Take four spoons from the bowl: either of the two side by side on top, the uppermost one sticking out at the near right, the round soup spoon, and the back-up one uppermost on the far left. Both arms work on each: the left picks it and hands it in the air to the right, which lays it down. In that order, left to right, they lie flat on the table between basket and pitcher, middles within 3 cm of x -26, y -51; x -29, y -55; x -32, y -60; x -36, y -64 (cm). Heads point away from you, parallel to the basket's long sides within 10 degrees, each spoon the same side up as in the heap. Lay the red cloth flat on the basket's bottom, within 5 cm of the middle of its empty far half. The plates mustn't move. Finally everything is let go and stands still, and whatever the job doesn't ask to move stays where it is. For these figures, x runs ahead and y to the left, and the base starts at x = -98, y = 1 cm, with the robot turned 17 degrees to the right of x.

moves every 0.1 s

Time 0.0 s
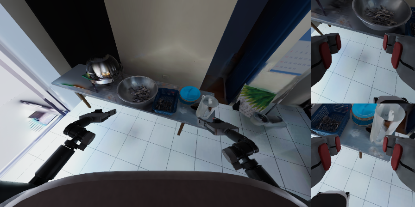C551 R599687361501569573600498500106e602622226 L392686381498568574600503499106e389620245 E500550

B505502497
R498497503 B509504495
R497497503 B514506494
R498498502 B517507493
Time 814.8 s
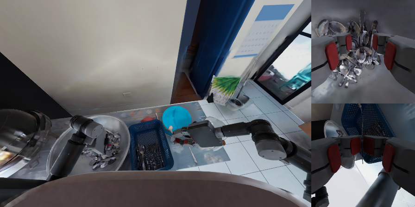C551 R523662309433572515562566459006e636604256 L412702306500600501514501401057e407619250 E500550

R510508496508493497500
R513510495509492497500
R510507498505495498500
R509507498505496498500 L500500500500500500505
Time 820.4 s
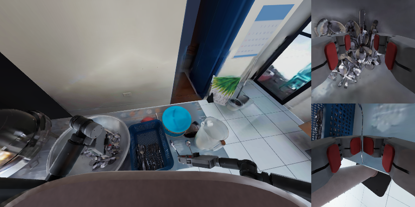C551 R540719295436573524576559527006e641607236 L412703306500600500514500401062e405619250 E500550

R499502500
R500502500
R500502500 L500500500500500500507
R500502500
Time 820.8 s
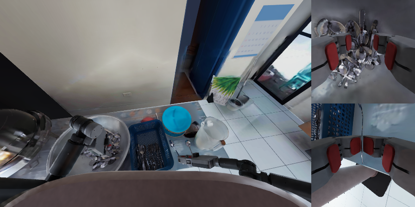C551 R540720295436573523576559527006e640607237 L412703306500600500514500401058e405619250 E500550

R500502499
R500502499 L500499500500500500506
R500502500 L501500500
R500502500
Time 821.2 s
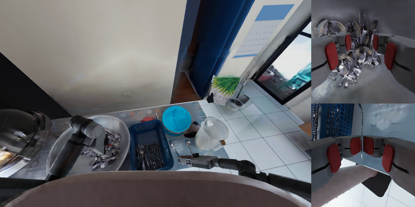C551 R540721295436573523576559527006e640607237 L412703306500600500514500401061e405619250 E500550

R500502500 L500499500500500500505
R500502500
hold
L500500500500500500505
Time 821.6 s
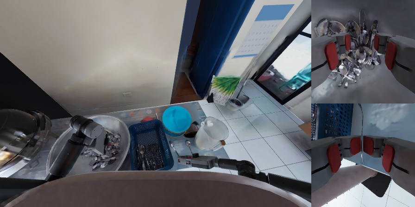C551 R540721295436573523576559527006e639608237 L412703306500600500514500401060e405619250 E500550

hold
hold
hold
hold
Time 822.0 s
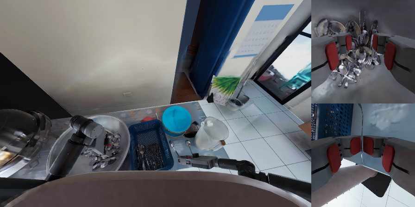C551 R540721295436573523576559527006e639608237 L412703306500600500514500401059e405619250 E500550

hold
hold
hold
hold
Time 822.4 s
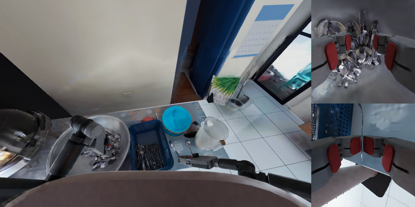C551 R540721295436573523576559527006e639608237 L412703306500600500514500401061e405619250 E500550

hold
hold
hold
hold
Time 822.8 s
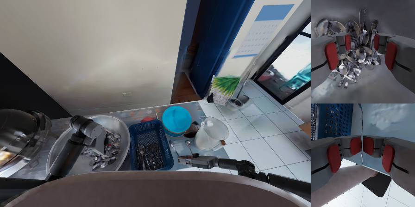C551 R540721295436573523576559527006e639608237 L412703306500600500514500401059e405619250 E500550

hold
hold
hold
hold
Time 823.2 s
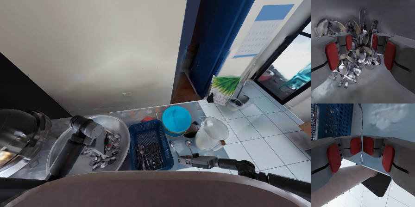C551 R540721295436573523576559527006e639608237 L412703306500600500514500401059e405619250 E500550

L501500500500500500506
hold
hold
L500499501500500500508
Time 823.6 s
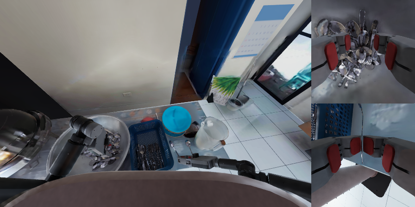C551 R540721295436573523576559527006e639608237 L412703306500600500514500401061e405619250 E500550

hold
hold
L500500500500500500507
hold
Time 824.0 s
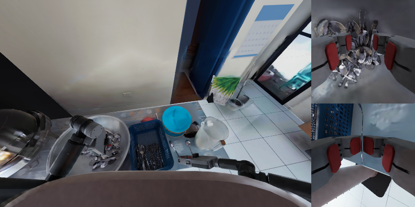C551 R540721295436573523576559527006e639608237 L412703306500600500514500401059e405619250 E500550

hold
L500500500500500500505
hold
hold
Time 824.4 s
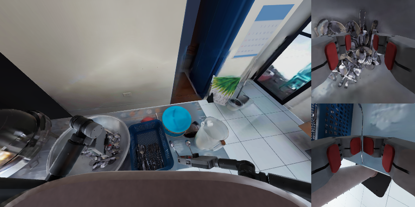C551 R540721295436573523576559527006e639608237 L412703306500600500514500401061e405619250 E500550

hold
hold
hold
hold
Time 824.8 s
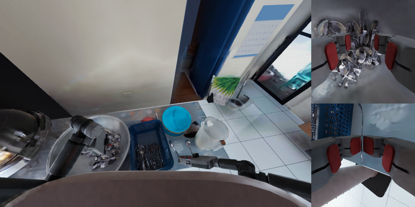C551 R540721295436573523576559527006e639608237 L412703306500600500514500401059e405619250 E500550

hold
L500499500500500500505
hold
hold
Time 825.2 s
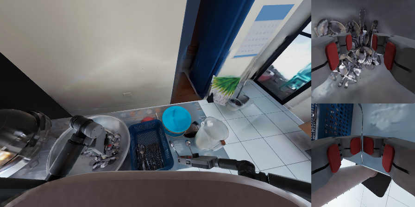C551 R540721295436573523576559527006e639608237 L412703306500600500514500401059e405619250 E500550

L500500500500500500507
hold
hold
L500499500500500500507
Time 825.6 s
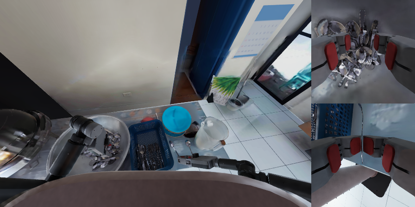C551 R540721295436573523576559527006e639608237 L412703306500600500514500401061e405619250 E500550

hold
hold
L500500500500500500508
hold
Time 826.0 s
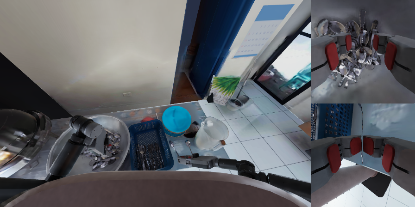C551 R540721295436573523576559527006e639608237 L412703306500600500514501401058e405619250 E500550

hold
L500500500500500500505
hold
hold
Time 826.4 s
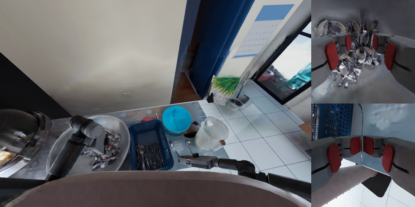C551 R540721295436573523576559527006e639608237 L412703306500600500514501401060e405619250 E500550

L500499501500500500506
L500500500
hold
hold
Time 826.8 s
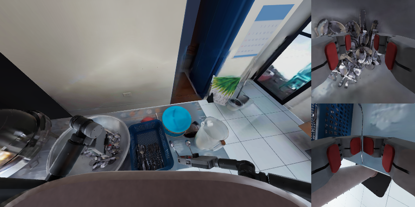C551 R540721295436573523576559527006e639608237 L412703306500600500514501401059e405619250 E500550

hold
hold
hold
hold
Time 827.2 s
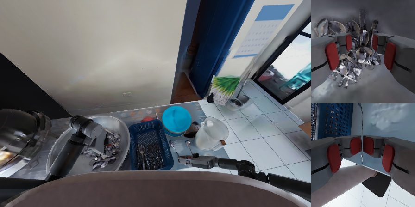C551 R540721295436573523576559527006e639608237 L412703306500600500514501401060e405619250 E500550

L500499500500500500505
hold
hold
L501500500500500500506
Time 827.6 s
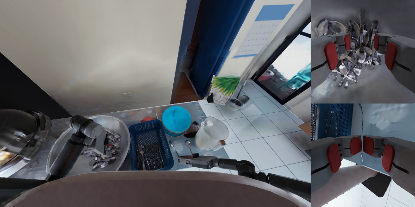C551 R540721295436573523576559527006e639608237 L412703306500600501514501401062e405619250 E500550

R500501500
R500502500
R500502500 L500499501500500500508
R500502500
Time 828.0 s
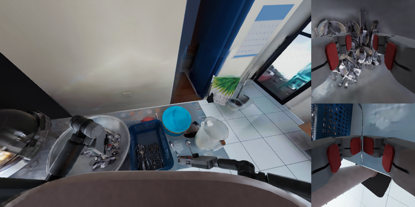C551 R540722295436573523576559527006e639608237 L412703306500600501514501401059e405619250 E500550

R500502500
R500502500 L500500500500500500505
R500502500
R500502500
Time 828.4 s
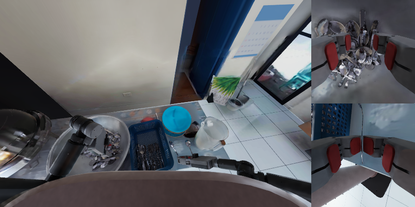C551 R540723295436573523576559527006e639608238 L412703306500600501514501401061e405619250 E500550

R500502500
R500502500
R500502500 L500500500500500500505
R500502500
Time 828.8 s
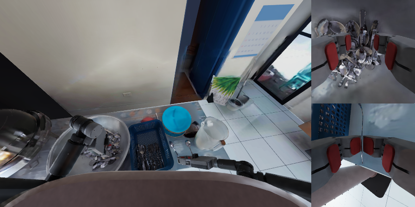C551 R540724295436573523576559527006e638608238 L412703306500600501514501401059e405619250 E500550

R500502500
R501502500 L500500500500500500506
R500502500
R500502500
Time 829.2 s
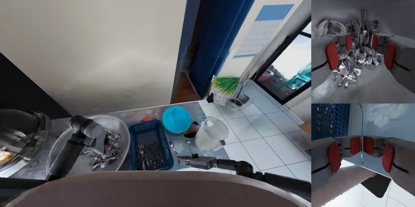C551 R540725295436573523576559527006e638609239 L412703306500600501514501401060e405619250 E500550

R500502500 L500499500500500500507
R500502500
R500502500
R501503500 L500500500500500500506
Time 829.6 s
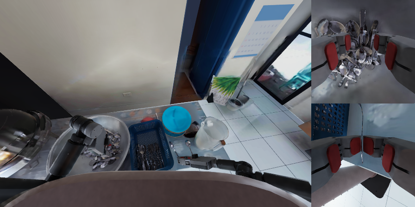C551 R540726295436573523576559527006e638609239 L412703306500600501514501401060e405619250 E500550

R501503500
hold
R500501500 L500499500500500500505
R500502501
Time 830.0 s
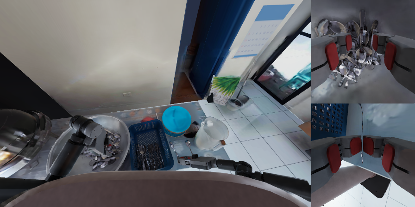C551 R540727295436573523576559527006e637609240 L412703306500600501514501401059e405619250 E500550

R500502500
R500502500 L501500500500500500505
R500502500
R500502500
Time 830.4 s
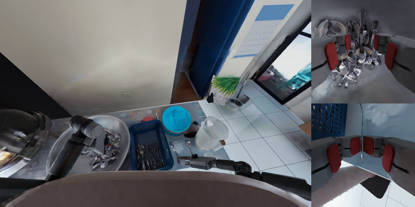C551 R540728295436573523576559527006e637609241 L412703306500600501515501401062e405619250 E500550

R500502500
R500502500
R500500500
R500500500
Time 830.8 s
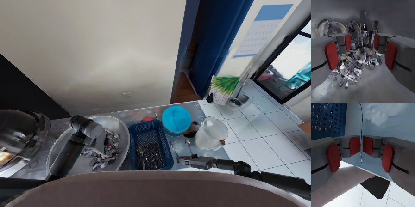C551 R540728295436573524576559527006e637609241 L412703306500600501515501401059e405619250 E500550

hold
R501500499 L500500501500500500505
R501498500
hold
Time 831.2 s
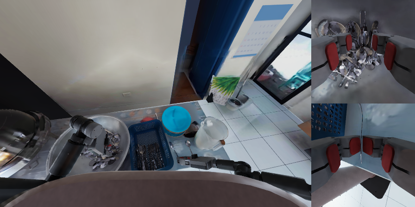C551 R540728295436573523576559527006e637609241 L412703306500600500515500401055e405619250 E500550

L500499500500500500507
R500498499500500500511
R500496499500500500511
R500496499503500492512 L500500500500500500508
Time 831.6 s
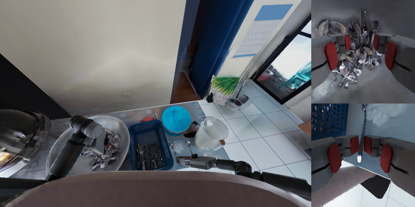C551 R540727295437574524578556528018e635610238 L412703306500600500515500401061e405619250 E500550

R501497499505500485508
R500497498505502484512
R495496498506501484508 L500500500500500500506
R498499498506501485506
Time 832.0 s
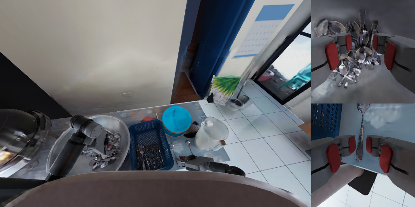C551 R541726295456584530588535532032e620618218 L412703306500600500515501401058e405619250 E500550

R498500499505501486500
R498500498503501490500 L500499500500500500505
R496499499502500497500
hold
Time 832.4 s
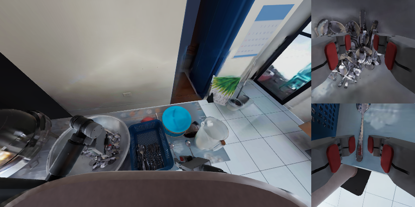C551 R540726295468588535592521533036e607620211 L412703306500600500515501401062e405619250 E500550

hold
hold
L501500500500500500505
R500500500500500500506
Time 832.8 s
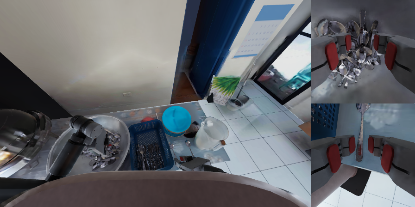C551 R540726295468588535592521533036e608620211 L412703306500600500515501401059e405619250 E500550

hold
L500499501500501500506
R500499500500500500505
hold
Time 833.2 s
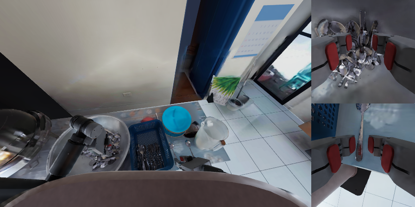C551 R540726294468588535592521533033e608620211 L412703306500600501515501401060e405619250 E500550

L500500500500500500507
hold
hold
L500500500500500500507
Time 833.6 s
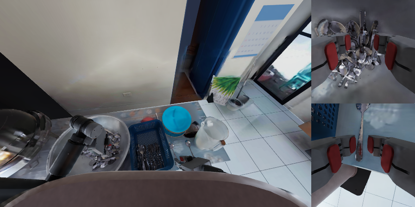C551 R540726294468588535592521533031e608620211 L412703306500600501515501401060e405619250 E500550

hold
R500500500500500500507
L500499500500500500505
hold
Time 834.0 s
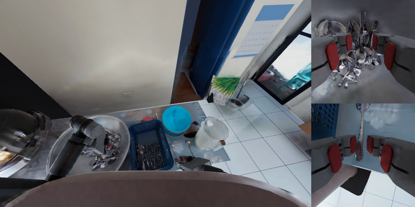C551 R540726294468588535592521533032e608620211 L412703306500600501515501401059e405619250 E500550

hold
hold
hold
L500500500500500500506
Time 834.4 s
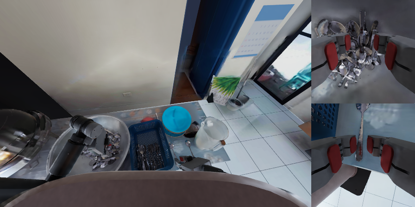C551 R540726294468588535592521533034e608620211 L412703306500600501515501401062e405619250 E500550

hold
hold
L500499500500500500506
hold
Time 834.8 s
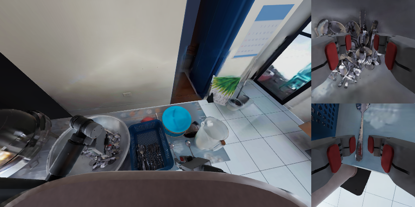C551 R540726294468588535592521533036e608620211 L412703306500600500515500401058e405619250 E500550

hold
L500500500500500500506
hold
R500500500500500500506
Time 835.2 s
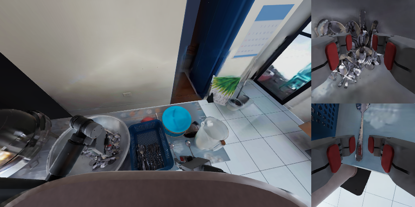C551 R540726294468588535592521533034e608620211 L412703306500600500515500401059e405619250 E500550

L500500500500500500506
hold
R500499500500500500506
L500500501500500500507
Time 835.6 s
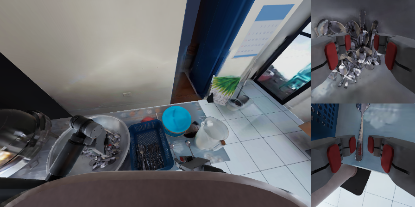C551 R541726294468588535592521533032e608620211 L412703306500600500515500401061e405619250 E500550

L500500500
R500500500500500500506
L500499500500500500507
hold
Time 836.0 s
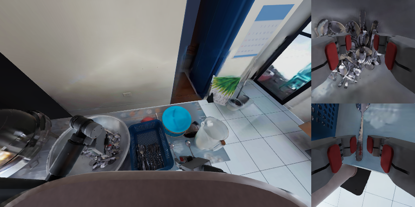C551 R541726294468588535592521533033e608620211 L412703306500600500515500401058e405619250 E500550

hold
L500500500500500500508
hold
hold
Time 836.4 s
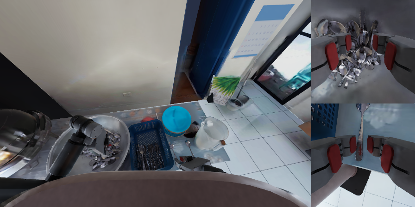C551 R541726294468588535592521533034e608620211 L412703306500600500515500401061e405619250 E500550

R500500500500500500505 L500500500500500500505
R501500500
R501499499
R500499500500500500505 L500499501500500500506
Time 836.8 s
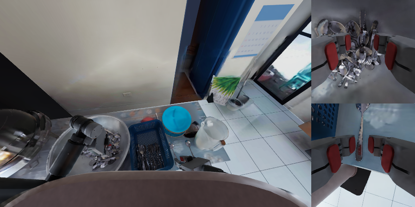C551 R541726294468588535592521533036e608620211 L412703306500600500515500401060e405619250 E500550

hold
hold
hold
hold
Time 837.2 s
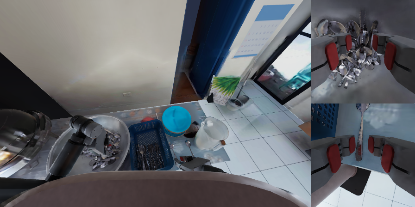C551 R541726294468588535592521533036e608620211 L412703306500600500515500401059e405619250 E500550

hold
hold
R500500499500501500506
L500500500500500500505
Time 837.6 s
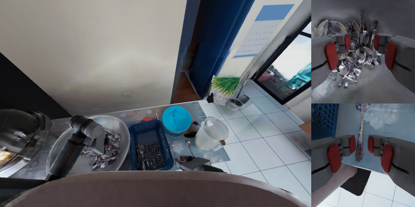C551 R541726295468588535592521533036e607620210 L412703306500600500515500401063e405619250 E500550

Re504500504
R500500500500500500506e504500505
L501500500500500500506
hold
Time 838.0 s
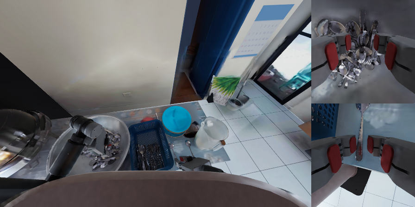C551 R540726294468588535592521532032e608620211 L412703306500600500515500401059e405619250 E500550

hold
R500499500500500500506 L500499500500500500506
hold
hold
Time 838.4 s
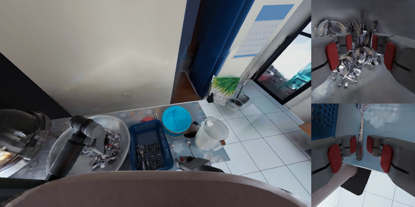C551 R541727294468588535592521532030e608620211 L412703306500600500515500401055e405619250 E500550

L500500500500500500508
hold
hold
L500500500500500500507
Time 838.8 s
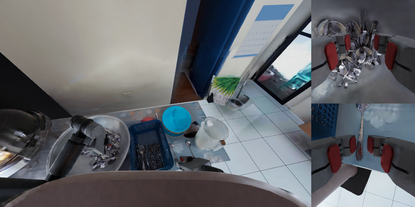C551 R541727294468588535592521532033e609620211 L412703306500600500515500401063e405619250 E500550

R500497500500500500510 L499502500504500501490
R499494500500500500505 L497505499508500502492
R500490499 L497507496509500501510
R501487498 L497507496508500501500
